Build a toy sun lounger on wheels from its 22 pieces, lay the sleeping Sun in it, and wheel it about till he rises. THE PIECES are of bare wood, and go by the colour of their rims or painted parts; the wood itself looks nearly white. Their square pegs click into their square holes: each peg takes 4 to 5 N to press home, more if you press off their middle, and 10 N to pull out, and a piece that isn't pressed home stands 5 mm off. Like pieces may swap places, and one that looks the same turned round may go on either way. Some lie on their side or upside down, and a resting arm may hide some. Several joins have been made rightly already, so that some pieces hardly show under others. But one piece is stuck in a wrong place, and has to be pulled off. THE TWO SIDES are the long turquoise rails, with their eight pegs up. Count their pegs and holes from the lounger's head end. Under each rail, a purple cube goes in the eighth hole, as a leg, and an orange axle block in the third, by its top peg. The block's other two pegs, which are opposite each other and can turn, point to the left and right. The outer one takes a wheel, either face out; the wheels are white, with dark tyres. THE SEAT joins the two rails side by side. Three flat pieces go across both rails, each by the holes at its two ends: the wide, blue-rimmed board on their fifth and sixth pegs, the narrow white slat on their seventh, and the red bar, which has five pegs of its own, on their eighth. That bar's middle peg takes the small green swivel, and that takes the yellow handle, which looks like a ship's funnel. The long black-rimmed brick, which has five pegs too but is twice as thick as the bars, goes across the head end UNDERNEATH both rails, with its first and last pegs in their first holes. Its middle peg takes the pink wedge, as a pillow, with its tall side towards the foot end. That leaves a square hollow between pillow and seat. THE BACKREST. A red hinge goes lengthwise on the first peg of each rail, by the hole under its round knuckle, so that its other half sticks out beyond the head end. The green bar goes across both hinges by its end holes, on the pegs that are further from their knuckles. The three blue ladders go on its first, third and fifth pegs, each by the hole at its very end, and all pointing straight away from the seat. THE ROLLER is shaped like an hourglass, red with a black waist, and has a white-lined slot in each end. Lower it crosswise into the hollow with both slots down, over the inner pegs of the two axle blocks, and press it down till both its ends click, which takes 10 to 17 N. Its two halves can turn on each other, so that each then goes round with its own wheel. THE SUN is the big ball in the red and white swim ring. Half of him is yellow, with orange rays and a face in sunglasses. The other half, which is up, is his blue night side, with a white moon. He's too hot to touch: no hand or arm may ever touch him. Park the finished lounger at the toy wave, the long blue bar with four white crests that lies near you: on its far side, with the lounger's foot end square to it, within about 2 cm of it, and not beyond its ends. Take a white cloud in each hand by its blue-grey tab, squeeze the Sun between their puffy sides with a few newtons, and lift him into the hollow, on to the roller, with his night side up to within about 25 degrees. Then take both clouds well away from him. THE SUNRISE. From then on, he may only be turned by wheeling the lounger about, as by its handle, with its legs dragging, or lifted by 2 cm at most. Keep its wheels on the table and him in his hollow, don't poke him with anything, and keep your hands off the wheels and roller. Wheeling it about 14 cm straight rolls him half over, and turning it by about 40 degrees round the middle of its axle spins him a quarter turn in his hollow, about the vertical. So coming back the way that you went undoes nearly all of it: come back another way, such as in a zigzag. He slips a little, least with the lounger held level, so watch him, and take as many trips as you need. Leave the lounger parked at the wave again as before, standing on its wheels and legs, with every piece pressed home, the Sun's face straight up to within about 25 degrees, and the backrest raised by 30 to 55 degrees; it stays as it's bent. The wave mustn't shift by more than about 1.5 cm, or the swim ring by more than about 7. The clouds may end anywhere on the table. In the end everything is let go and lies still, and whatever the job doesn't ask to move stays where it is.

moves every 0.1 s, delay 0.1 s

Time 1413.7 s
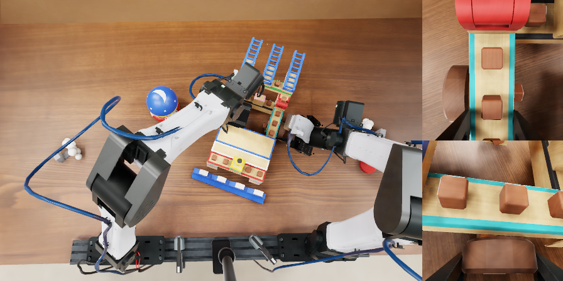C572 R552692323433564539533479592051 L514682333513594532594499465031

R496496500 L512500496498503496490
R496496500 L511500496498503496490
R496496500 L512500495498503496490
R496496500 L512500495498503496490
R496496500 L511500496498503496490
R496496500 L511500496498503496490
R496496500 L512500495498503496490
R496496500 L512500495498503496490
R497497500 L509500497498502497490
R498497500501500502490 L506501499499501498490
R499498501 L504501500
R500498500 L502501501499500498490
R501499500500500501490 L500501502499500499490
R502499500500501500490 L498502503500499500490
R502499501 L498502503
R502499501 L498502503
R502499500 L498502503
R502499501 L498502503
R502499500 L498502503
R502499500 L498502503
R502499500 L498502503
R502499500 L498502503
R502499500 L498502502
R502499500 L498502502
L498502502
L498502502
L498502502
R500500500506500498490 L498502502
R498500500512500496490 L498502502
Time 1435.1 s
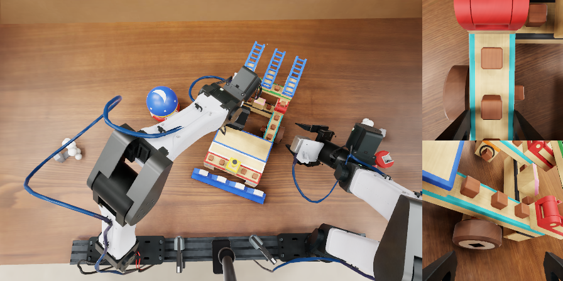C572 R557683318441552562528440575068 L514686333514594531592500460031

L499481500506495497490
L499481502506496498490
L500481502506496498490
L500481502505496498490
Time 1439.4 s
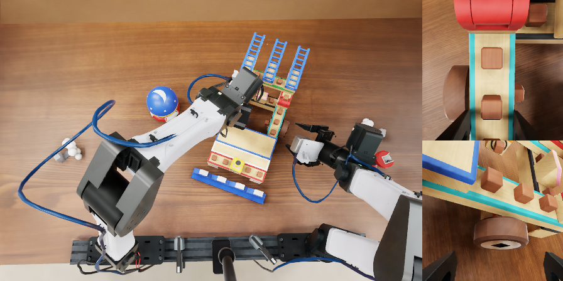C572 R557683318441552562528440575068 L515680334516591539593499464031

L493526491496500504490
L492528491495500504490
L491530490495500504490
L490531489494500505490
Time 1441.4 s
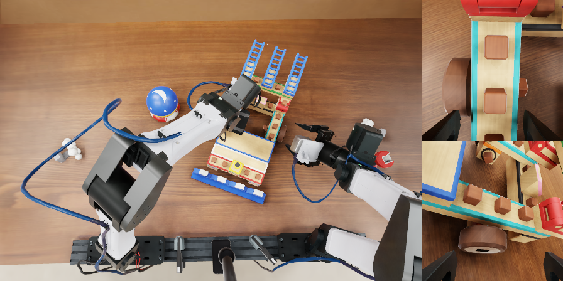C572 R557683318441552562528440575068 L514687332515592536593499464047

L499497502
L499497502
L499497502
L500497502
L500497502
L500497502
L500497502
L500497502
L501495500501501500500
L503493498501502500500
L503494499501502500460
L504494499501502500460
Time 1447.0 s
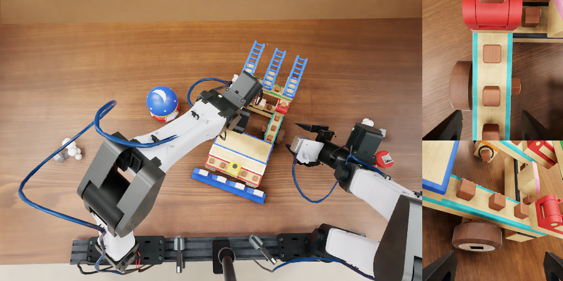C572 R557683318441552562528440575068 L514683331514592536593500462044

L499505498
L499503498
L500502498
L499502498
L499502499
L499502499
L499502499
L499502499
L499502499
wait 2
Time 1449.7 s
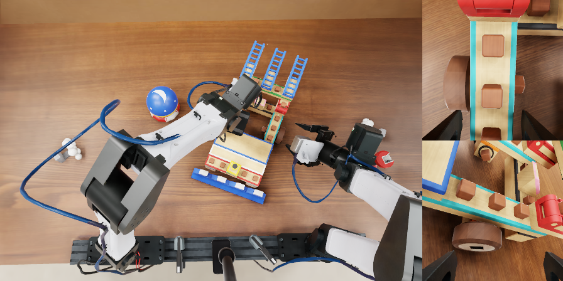C572 R557683318441552562528440575068 L514686330513593535593501463044

L500499500500500500460
L500499500500500500470
L500499500500500500470
L500499500500500500470
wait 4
L500499502
L501499504
L502499507
L503499510501501500490
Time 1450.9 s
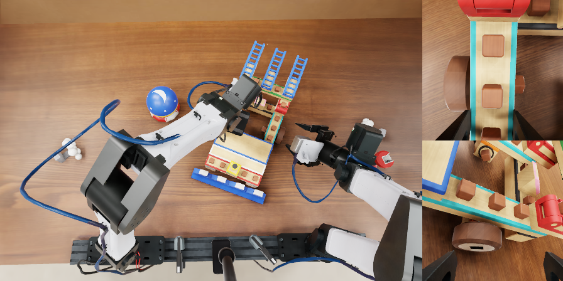C572 R557683318441552562528440575068 L514686331513593535593501462031

L503499510
L504499511501502500490
L504499511
L504499511
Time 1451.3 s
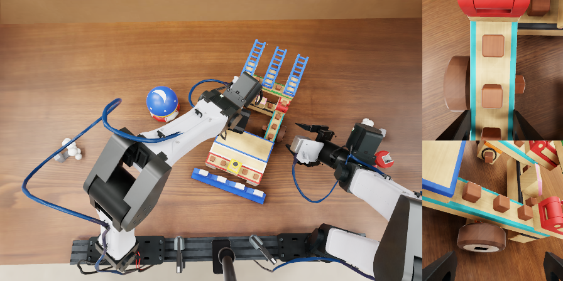C572 R557683318441552562528440575068 L514686332513593535592501462031

L503499510500502500490
L502499508
L502499506
L501499505
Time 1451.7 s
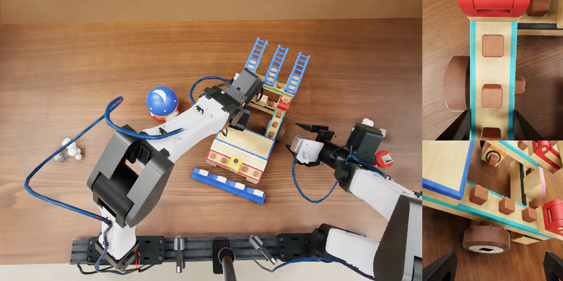C572 R557683318441552562528440575068 L515686334514593534592501461031

L501499504
L501499504
L500499502
L500499502
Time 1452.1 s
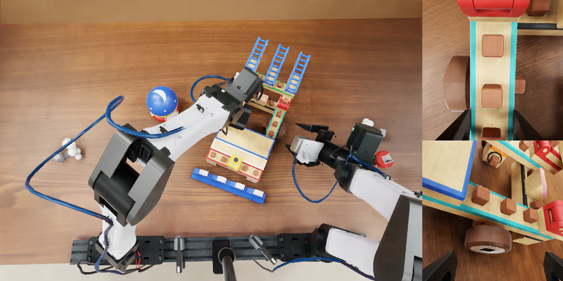C572 R557683318441552562528440575068 L515686335514593534592501460031

hold
hold
hold
hold
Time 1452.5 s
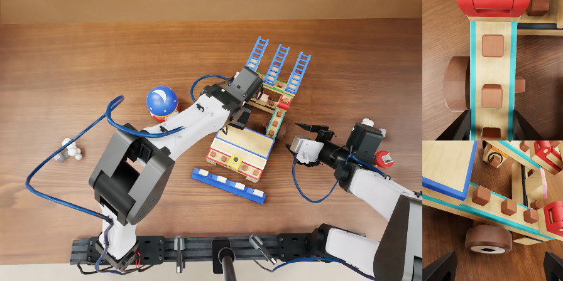C572 R557683318441552562528440575068 L515686335514593534592501460031

L500499501501500500517
L500499501501500500517
L500499500501500500515
hold
hold
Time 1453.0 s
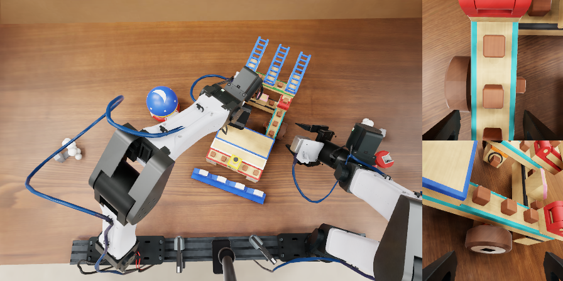C572 R557683318441552562528440575068 L515686335514593534592501460047

hold
hold
hold
hold
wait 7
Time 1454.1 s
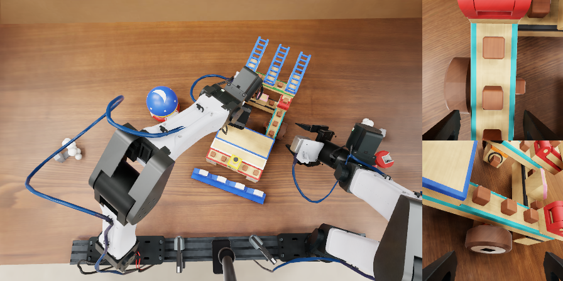C572 R557683318441552562528440575068 L515686335514593534592501460047

hold
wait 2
R506495502497504500500 L499493500
R512490505494508501500 L498487499501500499500
R523481511492513501500 L498477497
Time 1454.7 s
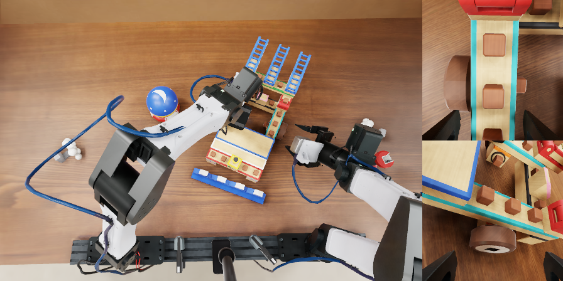C572 R557684317441553561529443577068 L515686335514593534592501460047

R531475516491518501500 L499467494
R536476515489521501500 L491463499501498498500
R537478513488522502500 L485461506502496498500
R537482511488522502500 L477463512504495497500
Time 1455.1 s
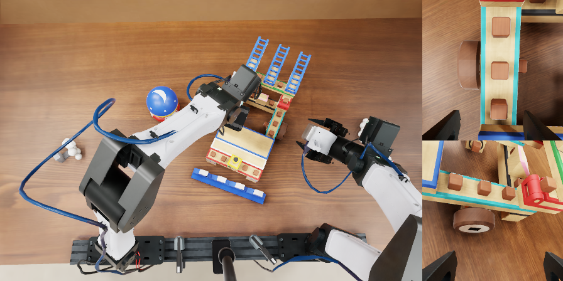C572 R565678319450560562542454578068 L512681331512594532592502460047

R535484509489521502500 L469465518505493496500
R527487507492517501500 L472472515504494497500
R525488505493516501500 L469479508502494498500
R526488503492516501500 L466485503501494499500
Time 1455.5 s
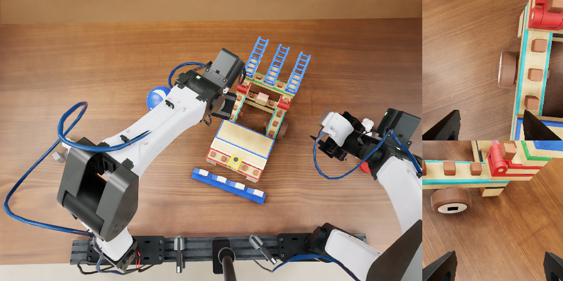C572 R574674320460567562557465574068 L503671336512592537595500468047

R527487503493517501500 L462486502500494499500
R527487503493517501500 L459484502501493499500
R526489501493517501500 L459484501501494499500
R527489500493517501500 L459485499501494499500
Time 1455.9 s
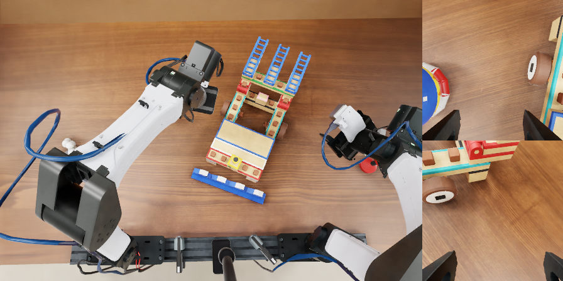C572 R581672320468572561568473568068 L490667338510591540597500476047

R527489499492517501500 L458485497501494499500
R527490498492517501500 L458486495501493499500
R526491498492517501500 L459487493501493499500
R526493496492517502500 L460488491501493499500
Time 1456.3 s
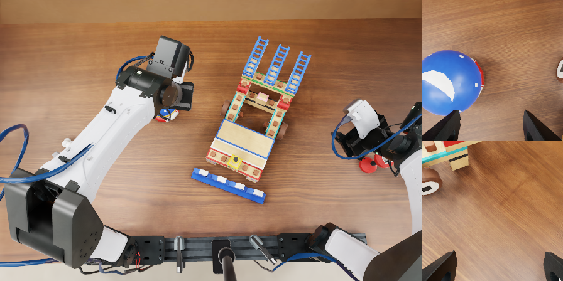C572 R588669318476577559578480559068 L476662338507590543599500486047

R526495495492518502500 L460488489501493499500
R526496495492518502500 L459489489501493499500
R525497493491518502500 L460489487501493499500
R525497492491518502500 L460491484500493500500
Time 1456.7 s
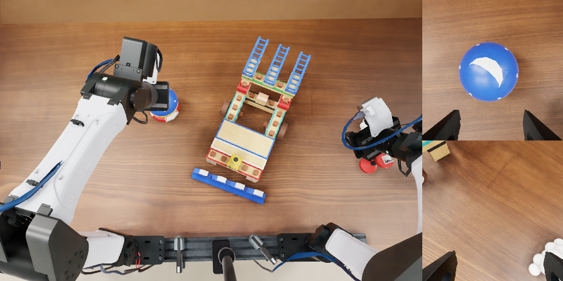C572 R594668315483582555587486548068 L461658335503589545600499496047

R525497492491517502500 L462492483500493500500
R524497491491517502500 L462492481501493500500
R524498490492518501500 L463493479501492500500
R524498489492518501500 L463494478501492499500
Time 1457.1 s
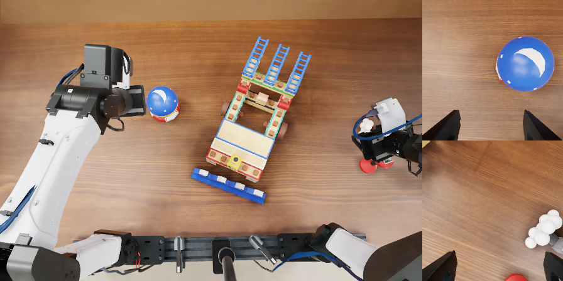C572 R600667312489586549593492535068 L448655330497588547600499507047

R523499487491518501500 L465495477501492499500
R523499487491518501500 L466496474501492500500
R522500487492518501500 L468497473501492500500
R522500486492518501500 L469497471501492500500
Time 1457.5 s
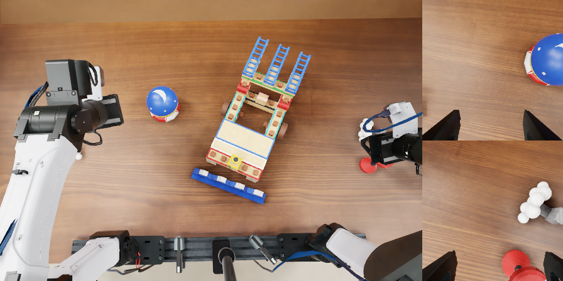C572 R606667307494590543598497520068 L435652322491587549598499519047

R521501484492518501500 L470499470501491500500
R521501484491518501500 L471500469501491500500
R520502484492517501500 L473502467501491500500
R519503486492516500500 L475503466501491500500
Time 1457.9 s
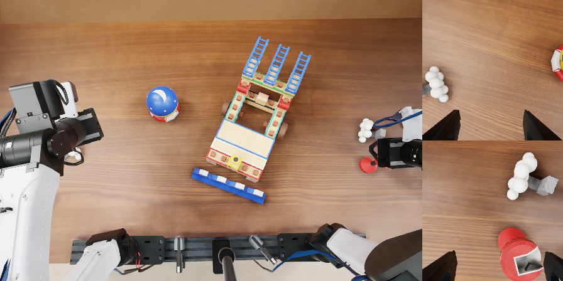C572 R610667301498593536600500504068 L423651312484585550595499532047

R517503485493515500500 L477504466501491500500
R513502491495511499500 L486503477500495500500
R512502492495510499500 L490504479499496500500
R510502493496509500500 L492506480499496500500
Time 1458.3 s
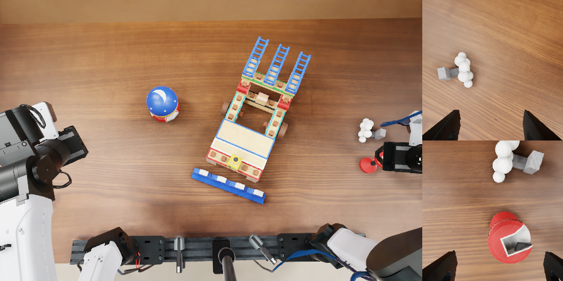C572 R614669297502595531600500493068 L416651302477583551591500542047

R509503493496508500500 L491507478499494500500
R509502494496507500500 L492505481500495500500
R507502495497506500500 L494505486499497499500
R507502497497505500500 L496505488499498499500
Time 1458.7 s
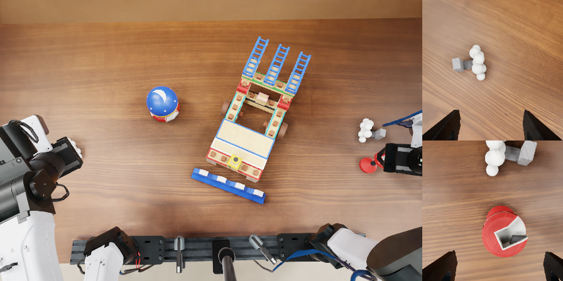C572 R615669295503596528599501488068 L412652296472582550587500549047

R506501499498504499500 L498505490499498499500
R505500499498503499500 L498505490
R505500499499503499500 L498505491499498499500
R505500500499503499500 L498505491
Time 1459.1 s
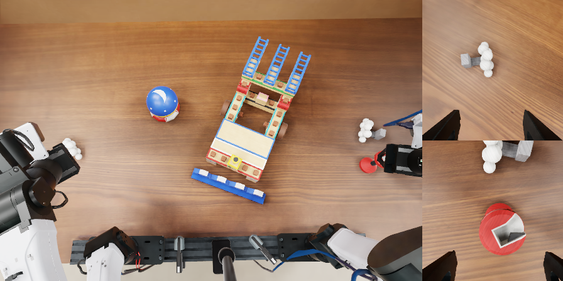C572 R615670295503596527599501486068 L410652292469581549585501552047

R504500500 L499505491499498498500
R504499500 L499504493
R503499501 L501504496
R502499501 L502504498
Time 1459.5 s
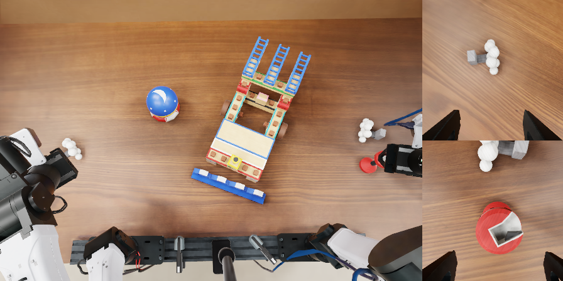C572 R616670295504597526599500484068 L409652290468581549584501554047

L502504499
L502504499
L502504499
L502504499
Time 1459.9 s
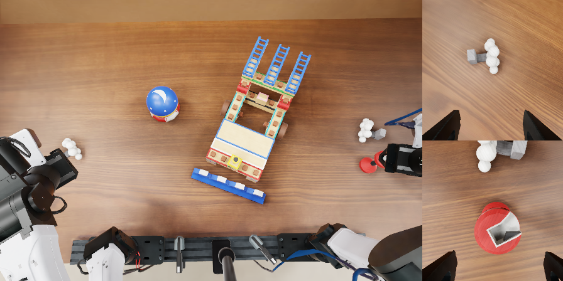C572 R616670295504597526599500483068 L409653290468581549584500554047

L501503499
L500502500
hold
hold
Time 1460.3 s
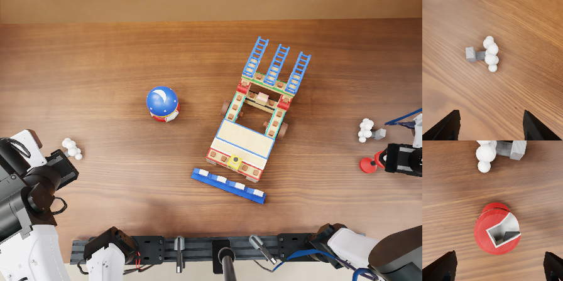C572 R616670295505597526599500483068 L410653289469582549584500554047

hold
hold
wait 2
R499500501499504501500
R497500502498508501500
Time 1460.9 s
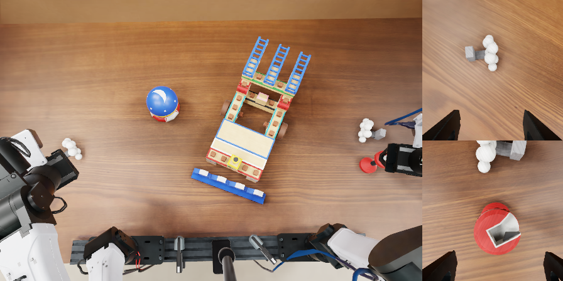C572 R616670295505596526599500483068 L410654290470582548584500554047

R497501502498516502500
R497502501497521502500
R496502501497525502500
R497502501497527502500
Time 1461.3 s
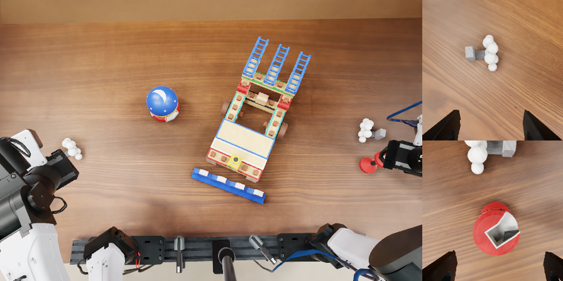C572 R616670295507597523595501469068 L410654290470582548584500554047

R497501500497529502500
R498501500498529501500
R498501500498529500500
R498501500498530500500
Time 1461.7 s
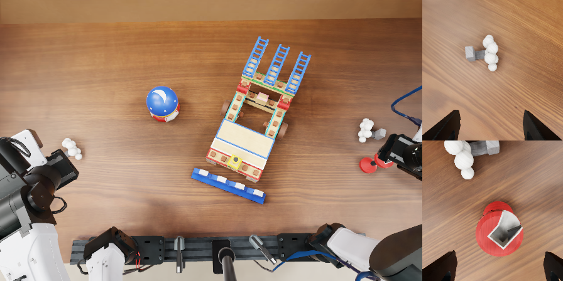C572 R615670296511598519583502445068 L410654290470582548584500554047

R498501500499530499500
R499500500500530499500
R499500500500530498500
R499499500501530497500
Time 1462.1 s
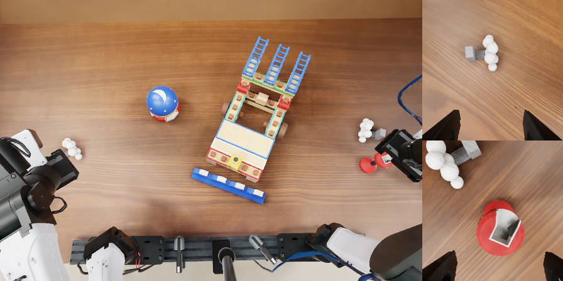C572 R615670297516598514562501422068 L410654290470582548584500554047

R499499500501528497500
R500499499501526497500
R500499499501522497500
R500499499501519497500
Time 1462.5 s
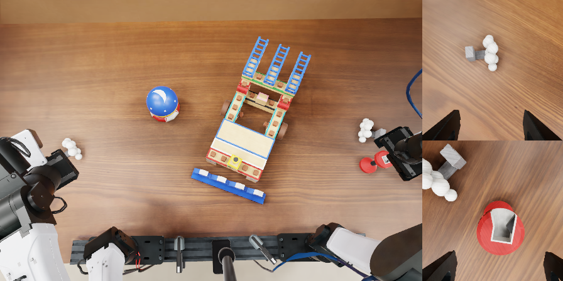C572 R614670297520597511543501410069 L410654290470582548584500554047

R500499499500513497500
R501500499500507498500
R500500498499504498500
hold
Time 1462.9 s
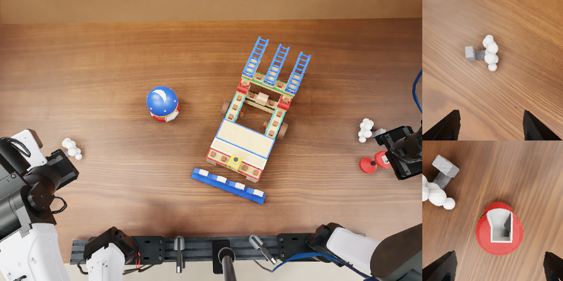C572 R614670297523597510531502405069 L410654290470582548584500554047

hold
hold
hold
hold
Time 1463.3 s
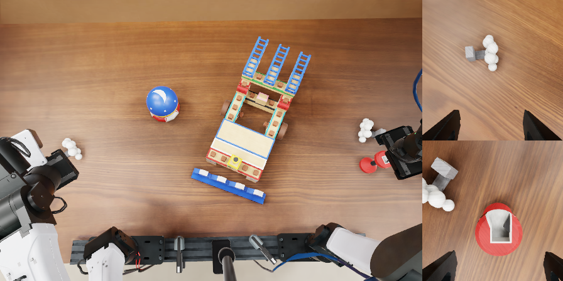C572 R614670297524597509530501405069 L410654290470582548584500554047

hold
hold
hold
R502507499
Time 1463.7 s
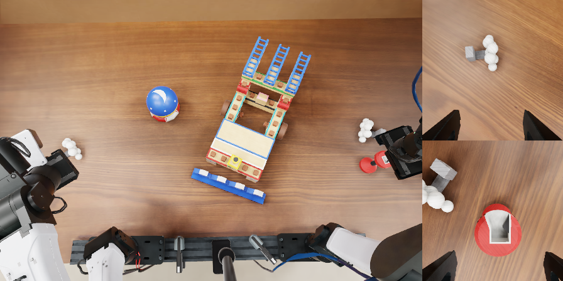C572 R615670297525597508530501405069 L410654290470582548584500554047

R504512498498500501500
R505516496497501502500
R503519495496500503500
R502518495497500502500
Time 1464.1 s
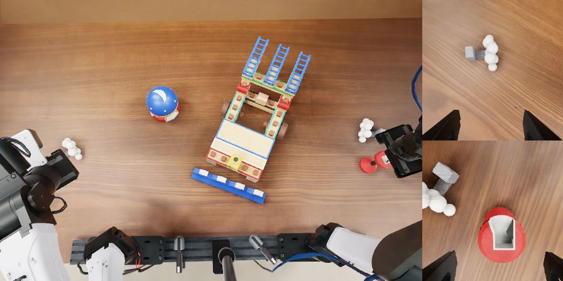C572 R616671298525596509530501405069 L410654290470582548584500554047

R502517494
R501517493497500502500
R501516493497500502500
R502514495498499501500
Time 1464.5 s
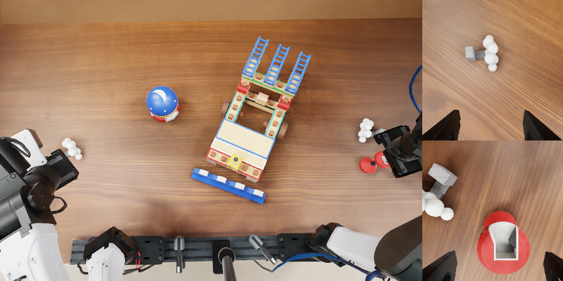C572 R616674299525596509529501404069 L410653290470582548584500554047

R503511497500499500500
R502509496
R500509493
R499508493497499502500
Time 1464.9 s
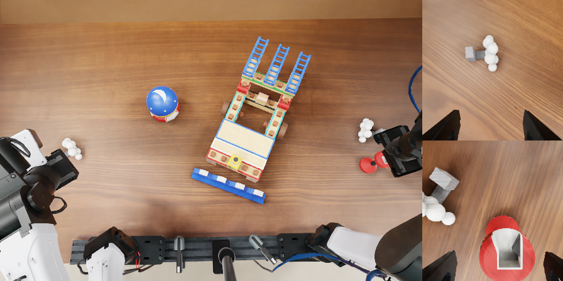C572 R617675300526596510529502404069 L410653290470582548584500554047

R499508493497499502500
R500507494498499502500
R499507494498499502500
R499507494
R498505497
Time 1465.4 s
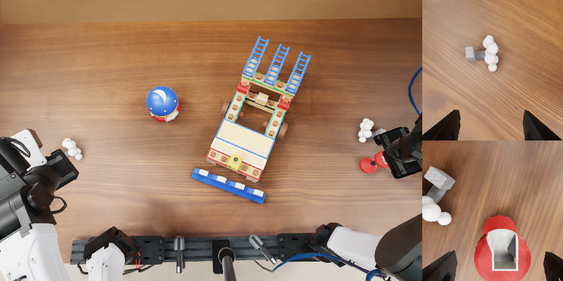C572 R617676298526596509529501404069 L410653290470582548584500554047

R499503499
hold
hold
hold
